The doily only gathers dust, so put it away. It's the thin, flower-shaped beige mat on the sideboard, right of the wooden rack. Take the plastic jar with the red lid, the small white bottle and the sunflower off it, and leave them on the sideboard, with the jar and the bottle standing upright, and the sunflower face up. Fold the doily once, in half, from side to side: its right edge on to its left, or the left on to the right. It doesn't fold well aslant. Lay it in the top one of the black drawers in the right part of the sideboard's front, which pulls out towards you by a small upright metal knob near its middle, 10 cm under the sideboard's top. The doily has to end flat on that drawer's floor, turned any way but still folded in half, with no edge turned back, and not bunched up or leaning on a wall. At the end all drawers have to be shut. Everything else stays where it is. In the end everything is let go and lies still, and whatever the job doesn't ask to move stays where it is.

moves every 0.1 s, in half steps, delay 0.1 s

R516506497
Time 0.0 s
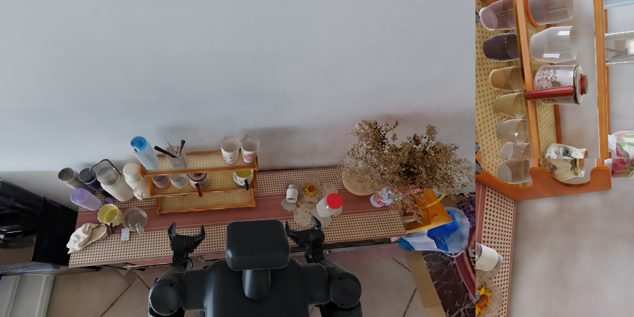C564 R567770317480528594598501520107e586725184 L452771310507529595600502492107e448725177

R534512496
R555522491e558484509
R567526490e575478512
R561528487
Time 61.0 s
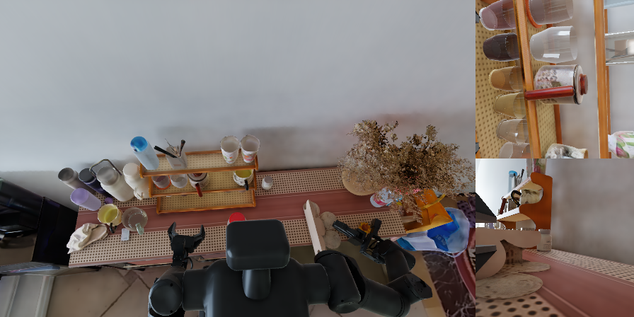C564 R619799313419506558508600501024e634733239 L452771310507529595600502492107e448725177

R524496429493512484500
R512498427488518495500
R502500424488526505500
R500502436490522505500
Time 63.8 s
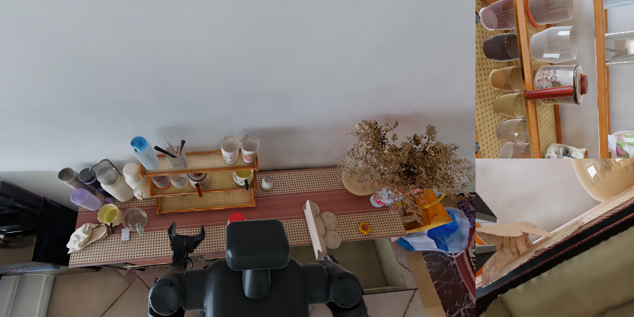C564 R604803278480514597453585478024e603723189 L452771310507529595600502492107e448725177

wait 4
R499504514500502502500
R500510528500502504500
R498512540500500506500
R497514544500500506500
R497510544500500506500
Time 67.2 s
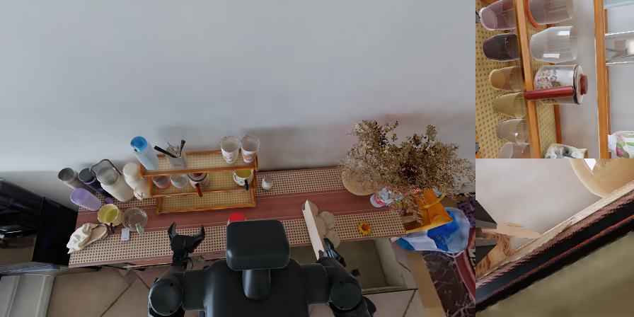C564 R605806297480514597455586478011e606731196 L452771310507529595600502492107e448725177

R538494508508496468490
R534498508508496468490
R520498505505498482490
R518500505505498486490
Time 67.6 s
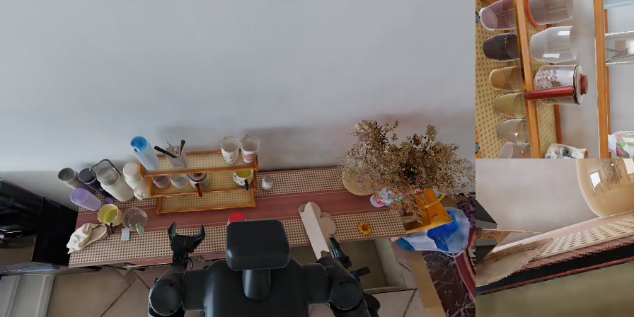C564 R612806298480514597475595481011e607731197 L452771310507529595600502492107e448725177

R518504505505498480490
R520502507505498480490
R514498505505498488490
R512502503503498490490
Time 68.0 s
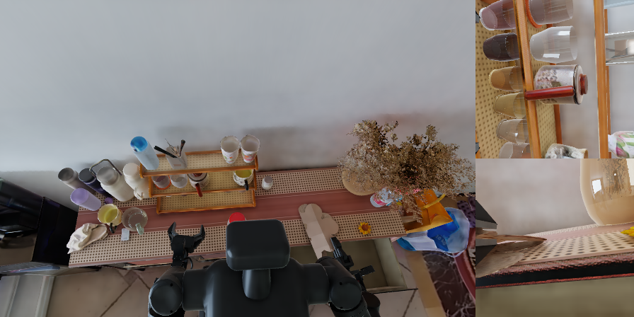C564 R615807298480514597488598483011e607732197 L452771310507529595600502492107e448725177

R512504505503498488490
R514504505505500486490
R512504505505500488490
R506500504
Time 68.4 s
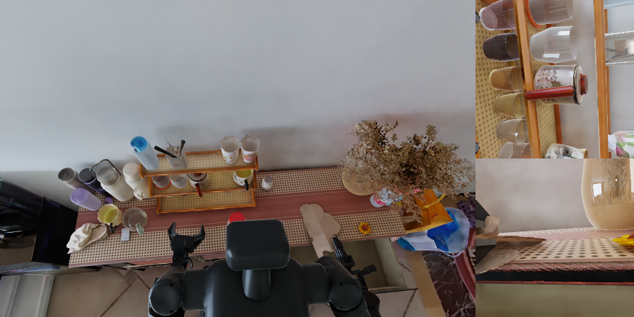C564 R617808298480515597496599484011e608733198 L452771310507529595600502492107e448725177

hold
hold
hold
R498498506
R493500512
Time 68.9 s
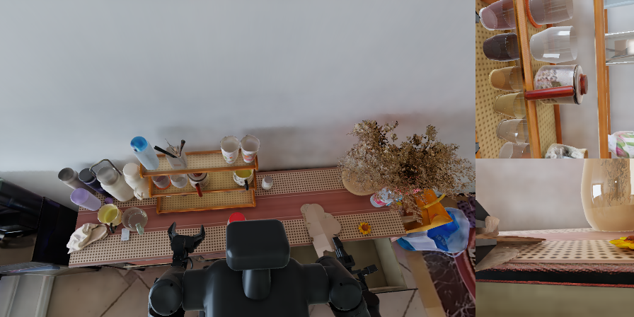C564 R618809299481515597498599485011e607734198 L452771310507529595600502492107e448725177

R491500514
R491500514
R494500508500500502514
R496498504500500502510
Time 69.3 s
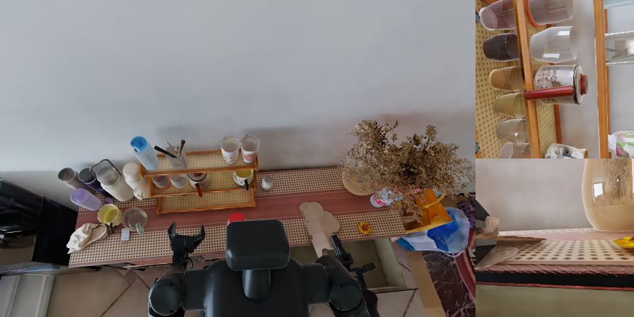C564 R616809301481515597498599485012e607735199 L452771310507529595600502492107e448725177

R498498502502500500507
hold
hold
hold
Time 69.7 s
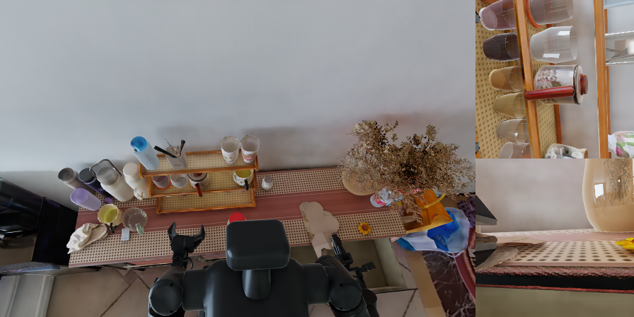C564 R616809301481514597498599485020e607735199 L452771310507529595600502492107e448725177

hold
hold
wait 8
R503498484
R506498468
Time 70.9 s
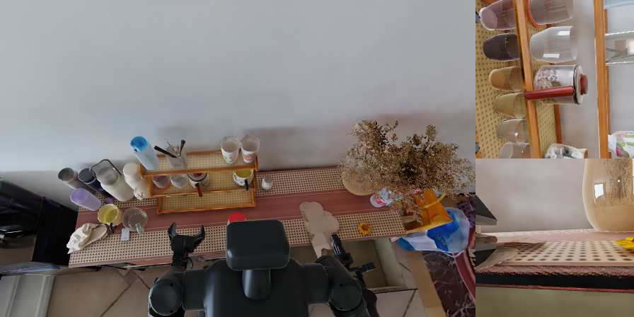C564 R616809301481513597498599486020e607734199 L452771310507529595600502492107e448725177

R511502445
R514502431
R513502441
R507504440496498500509
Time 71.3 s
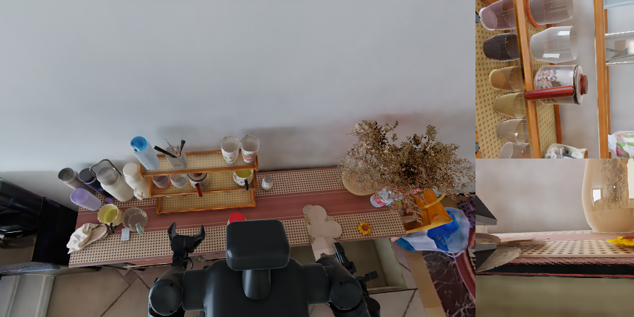C564 R618808291481513597497599486020e607731196 L452771310507529595600502492107e448725177

R502504436498498498509
R500508436496498498506
R500506464
R489508475498498498520
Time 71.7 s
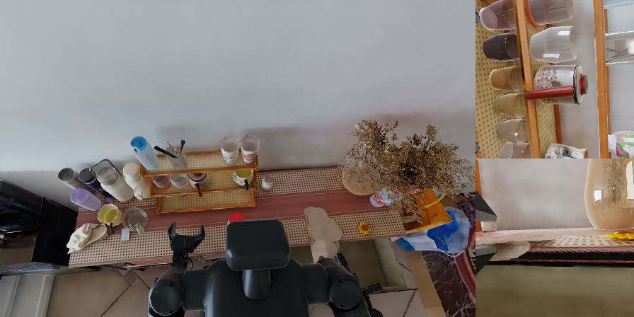C564 R618809279480515597499599485028e606727193 L452771310507529595600502492107e448725177

R479510477498496496520
R479512477496498496513
R485508481
R489504489
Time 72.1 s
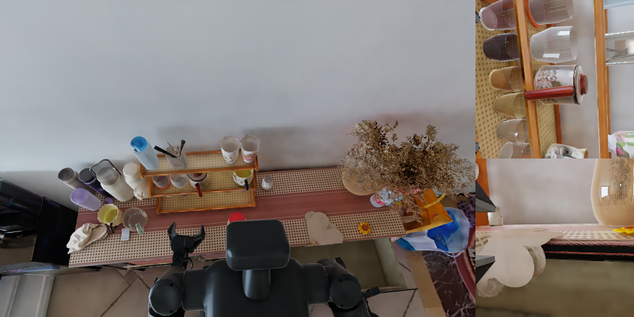C564 R615811276478516596502599484047e605727192 L452771310507529595600502492107e448725177

R490504491500498498513
R491504489498498498513
R491506489498498498508
R489506489
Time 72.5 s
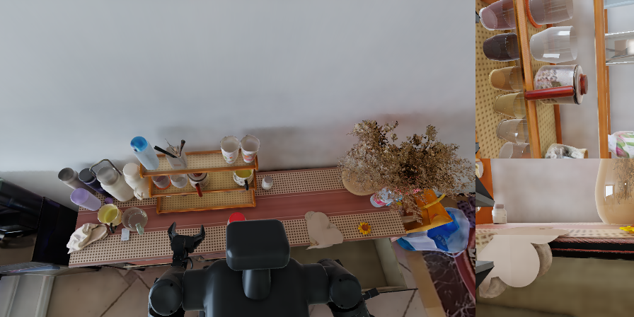C564 R613812273477517596503599483059e604726191 L452771310507529595600502492107e448725177

R491504489
R494504492e508492500
R498502496e510492501
hold
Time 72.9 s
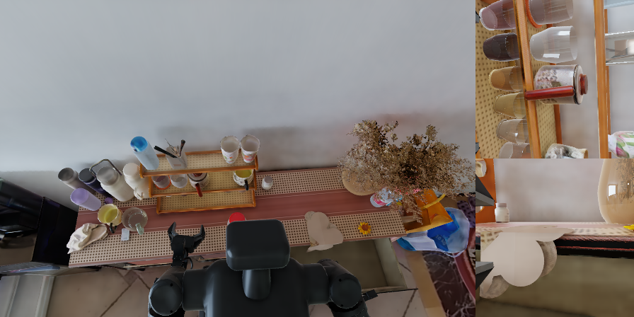C564 R611813272477517596503599484059e603726191 L452771310507529595600502492107e448725177

hold
hold
hold
hold
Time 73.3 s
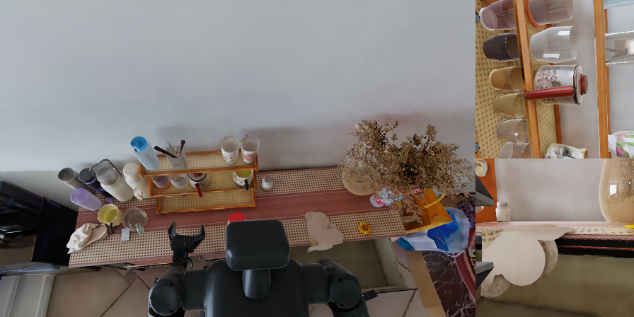C564 R611813272477517596503599483059e604726191 L452771310507529595600502492107e448725177

hold
hold
hold
hold
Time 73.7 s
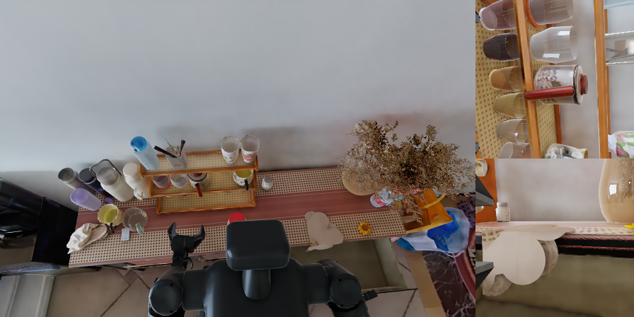C564 R611813272477517596503599483059e604725191 L452771310507529595600502492107e448725177

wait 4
R497490510486500497492
R495482520474502495492
R495468522470502492484
R495466522466504492488
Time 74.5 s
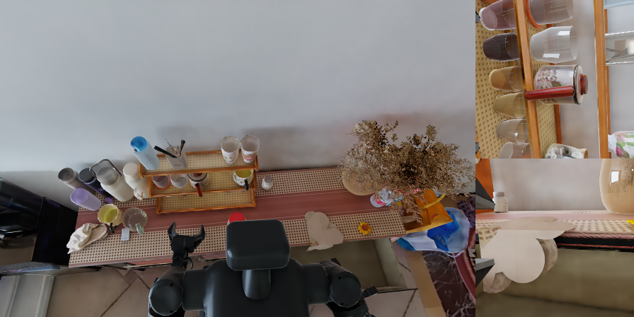C564 R611811276479534592506594467049e604718188 L452771310507529595600502492107e448725177

R496464526466504492483
R495466526466502492489
R494472530466502492487e516450497
R494476532466502492492e520462503
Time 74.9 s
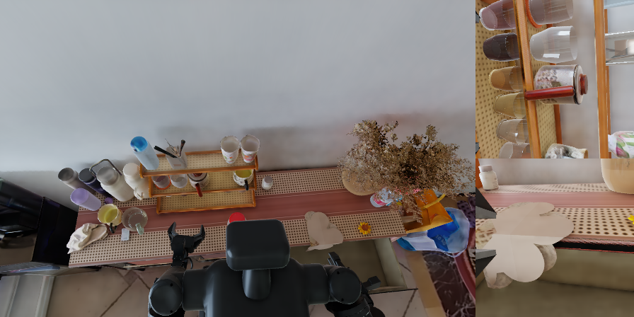C564 R610806281484558580510581443031e605708185 L452771310507529595600502492107e448725177

R490482535466500492491
R494484538466502492494
R494488542466502494495
R491492548468500494500
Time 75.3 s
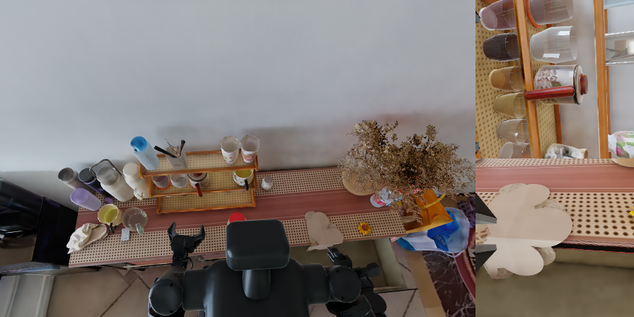C564 R609804286489579560512561422021e610706188 L452771310507529595600502492107e448725177

R491494552468500492500
R491496552468500494500
R487496553468500496500
R489498553468500494500
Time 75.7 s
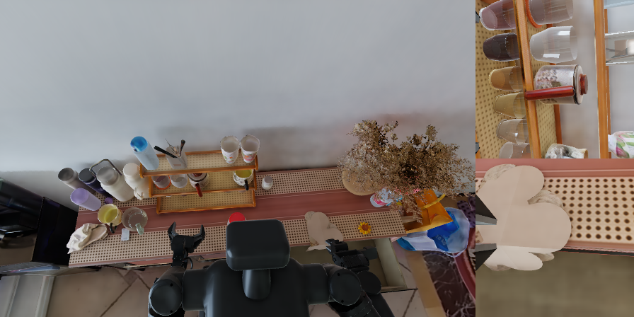C564 R608805293493592539513540409020e618713196 L452771310507529595600502492107e448725177

R487496555470500494500
R489498555470500494500
R491504556468500494500
R491508556468500494500
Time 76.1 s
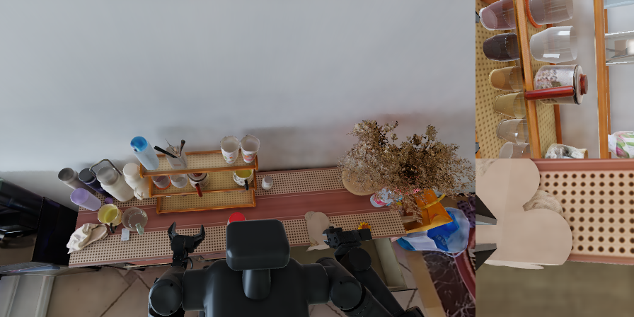C564 R606806300498599513513513402020e628724213 L452771310507529595600502492107e448725177

R493526546480500497500
R498544532492500498500e522506571
R499538512e520492543
R502522504
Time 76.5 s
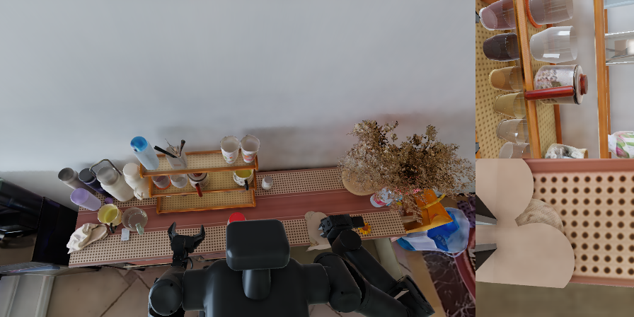C564 R605812307500600500513500401020e634730231 L452771310507529595600502492107e448725177

R502512508
R501506516
R501502522e510492529
R499502524e514488533
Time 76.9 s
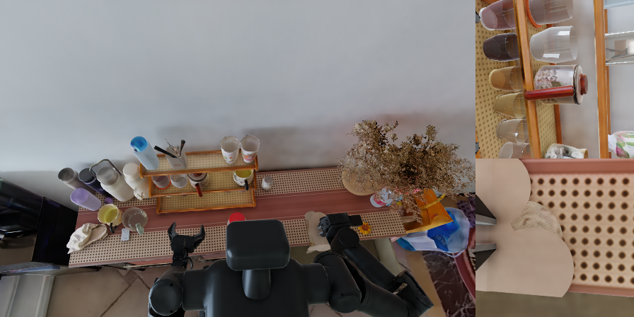C564 R604814309500600499513499401020e635730236 L452771310507529595600502492107e448725177

R501500524
R501500524
R501500524
R501500524
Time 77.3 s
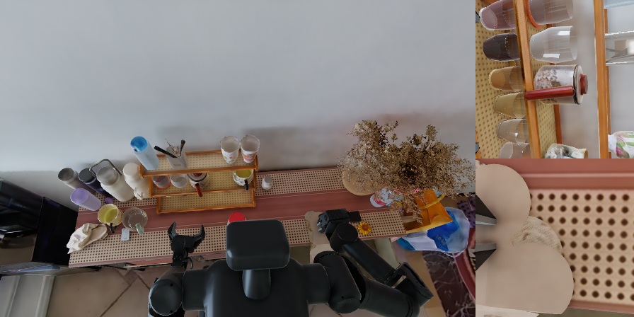C564 R604814313500600499513499401020e636729241 L452771310507529595600502492107e448725177

R499500524e508492527
R499500520e508490529
R503500518
R501500516
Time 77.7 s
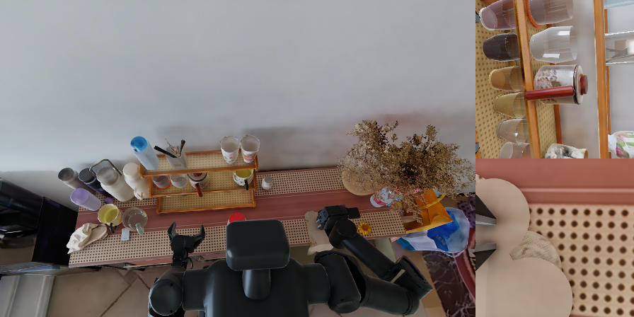C564 R604814317500600499513499401020e637729245 L452771310507529595600502492107e448725177

R499500518
R499500518e503496518
R499500512e505492514
R504500506
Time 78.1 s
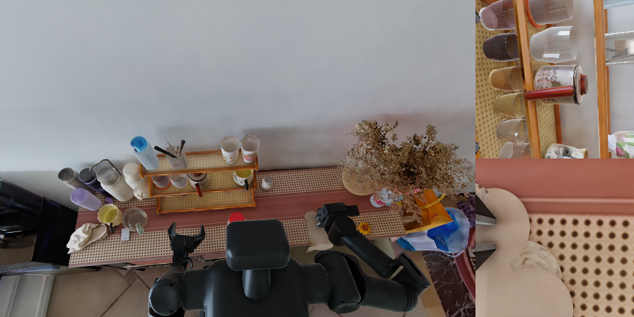C564 R604814319500600499513499401020e637730248 L452771310507529595600502492107e448725177

hold
hold
hold
hold
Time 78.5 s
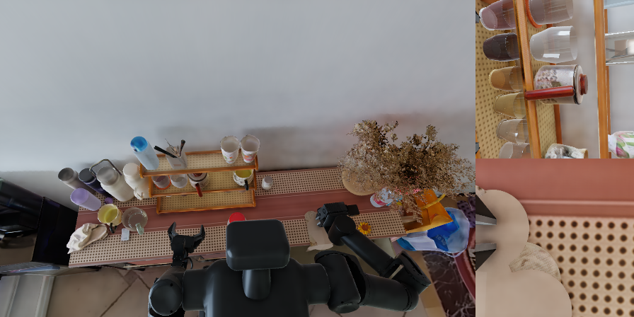C564 R604814320500600499513499401020e637729248 L452771310507529595600502492107e448725177

hold
hold
hold
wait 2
R500500504
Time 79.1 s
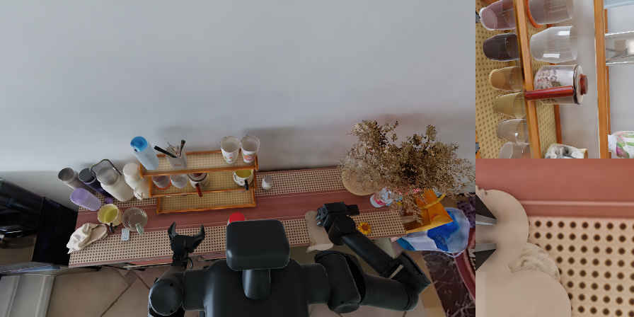C564 R604814320500600500513500401020e637729249 L452771310507529595600502492107e448725177

R498502508
R497502514
R497500520e501500518
R497500522e501498522
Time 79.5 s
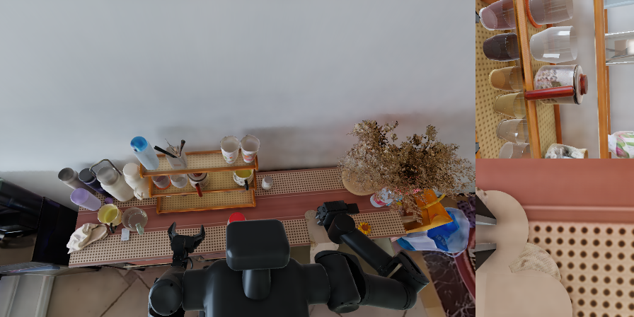C564 R604814322500600499513499401020e637730250 L452771310507529595600502492107e448725177

R499500522
R499500520
R495500518
R495500514
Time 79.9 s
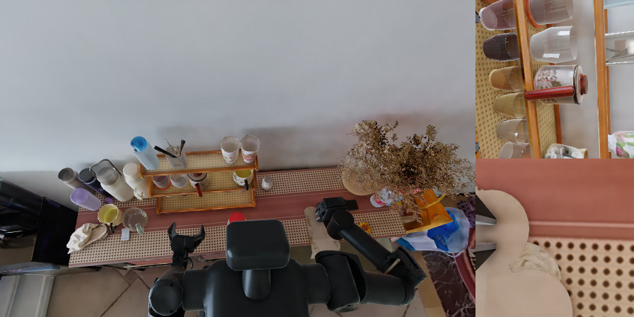C564 R604814326500600499513499401020e636731254 L452771310507529595600502492107e448725177

R495500514e503494516
R497500514e503492518
R499500514
R500500508
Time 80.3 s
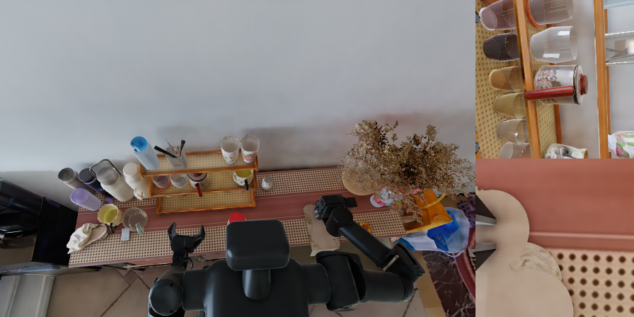C564 R603814329500600499513499401020e636731256 L452771310507529595600502492107e448725177

hold
hold
hold
R497500510
R497500520
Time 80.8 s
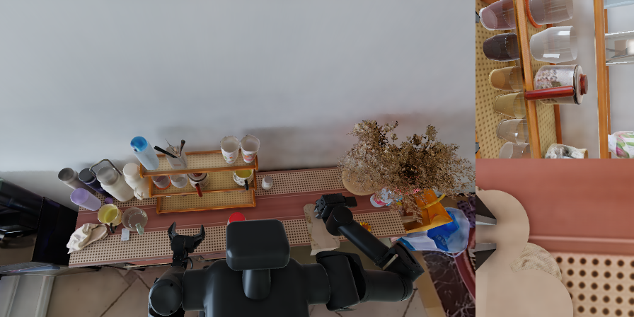C564 R603814329500600499513499401020e636731257 L452771310507529595600502492107e448725177

R496500526
R496500526
R497500524e499498522
R495500524e499496524
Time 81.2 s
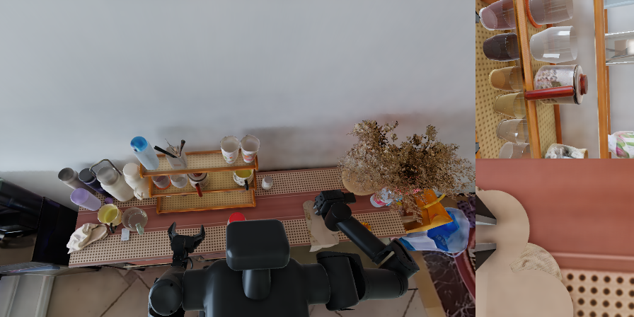C564 R603814334500600499513499401020e634733260 L452771310507529595600502492107e448725177

R499500520
R499500514
R500500500
R501500488
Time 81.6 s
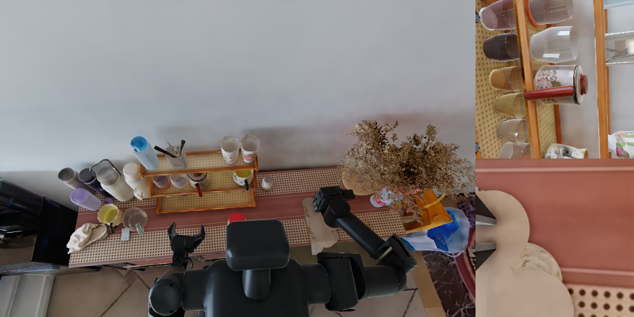C564 R602814337500600500513500401020e634733263 L452771310507529595600502492107e448725177

R501500482e514478497
R503502482e516474499
R503500482
R501500482
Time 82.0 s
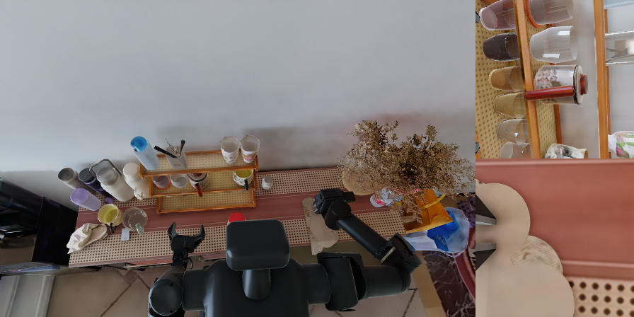C564 R602814335500600500513500401020e636730263 L452771310507529595600502492107e448725177

R501502486
R502502492
R502500494
R500500494
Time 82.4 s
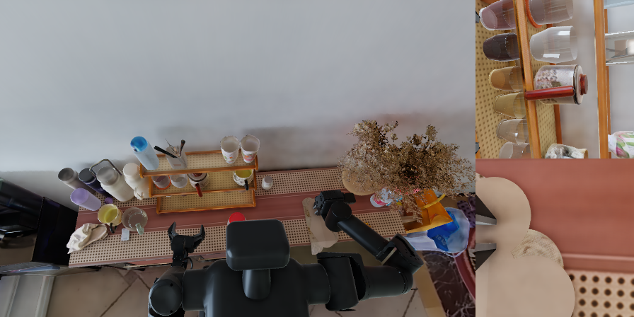C564 R603814333500600500513500401020e636729262 L452771310507529595600502492107e448725177

R500500496
hold
hold
R500484498
R500466498
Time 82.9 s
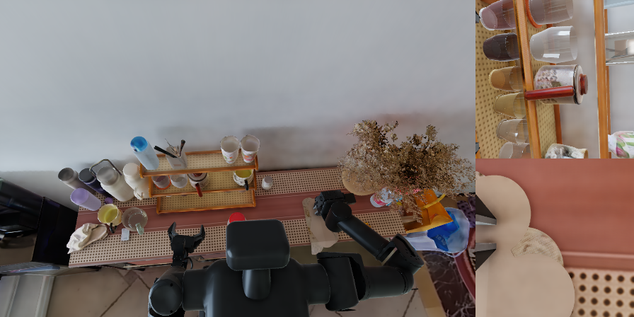C564 R603814333500600499513499401020e637728262 L452771310507529595600502492107e448725177

R501454484514500501500
R500452464524500503500
R500472434528498502500
R503490422532498500500
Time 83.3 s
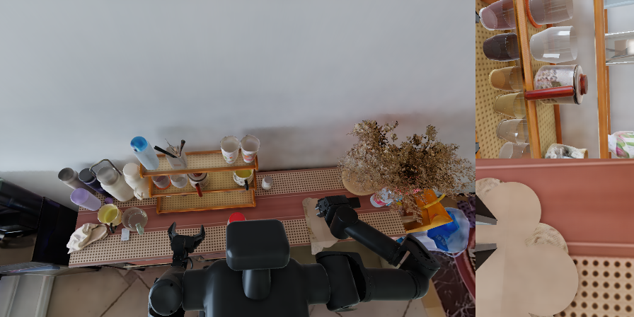C564 R602805328497598517511517402020e643713259 L452771310507529595600502492107e448725177

R499502408528496500505
R509496410534498500505e507410482
R509486416546504505505e506430462
R512484405552506507500e505442456
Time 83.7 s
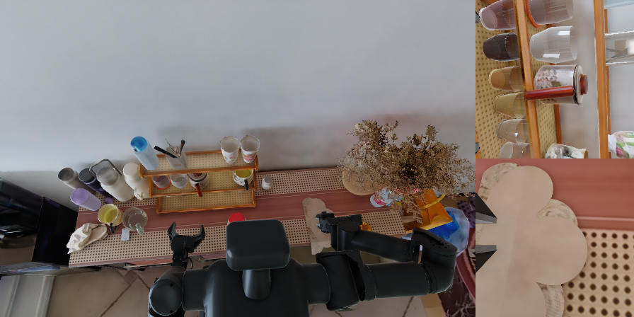C564 R601806316496594534514535407025e646695260 L452771310507529595600502492107e448725177

R508486394550506507500e502462458
R504490396542506506500e502490470
R499496408534504506500
R499500418532500504500
